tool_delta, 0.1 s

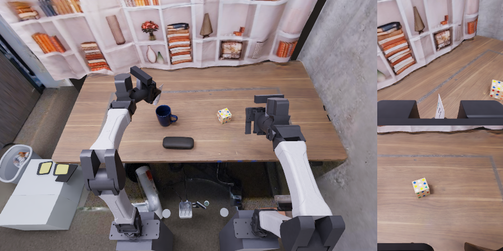R 254 678 445, -2 66 75, 100 0 3, 74. L -159 655 632, 60 27 75, 76 10 -64, 13. Camera 913, -2 83 56, 100 3 0

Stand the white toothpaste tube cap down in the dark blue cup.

R500500500500500500500 L481506532497504486497
